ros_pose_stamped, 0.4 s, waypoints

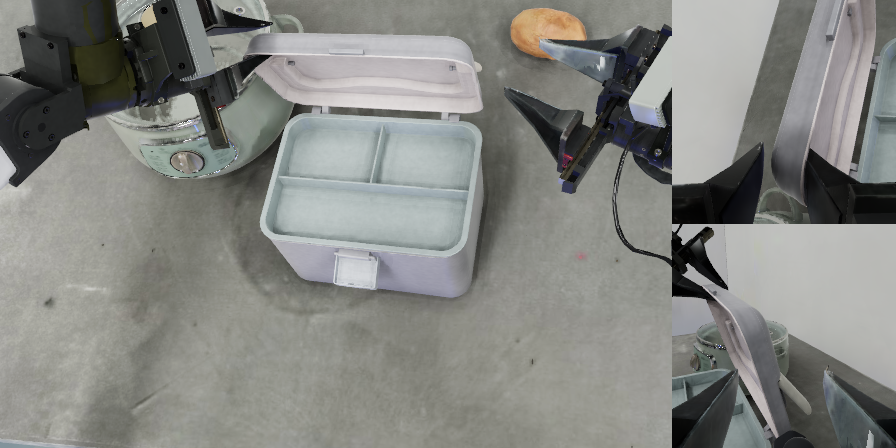R 430 -179 249, 47 88 3, 88 -47 -1, 54. L 456 67 272, 63 -60 -49, -74 -25 -63, 22. Camera 15 -194 818, 41 26 -88, 14 -96 -22
right_pose: {position: {x: 0.4305, y: -0.1792, z: 0.2490}, orientation: {x: -0.599, y: -0.358, z: -0.612, w: 0.373}}
right_gripper: {position: 0.0536}
left_pose: {position: {x: 0.4563, y: 0.0669, z: 0.2720}, orientation: {x: -0.611, y: 0.611, z: -0.503, w: 0.008}}
left_gripper: {position: 0.0216}

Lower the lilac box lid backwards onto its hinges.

right_pose: {position: {x: 0.4559, y: -0.1783, z: 0.2543}, orientation: {x: -0.588, y: -0.377, z: -0.592, w: 0.403}}
right_gripper: {position: 0.0543}
left_pose: {position: {x: 0.4836, y: 0.0551, z: 0.2684}, orientation: {x: -0.667, y: 0.619, z: -0.403, w: -0.091}}
left_gripper: {position: 0.0183}
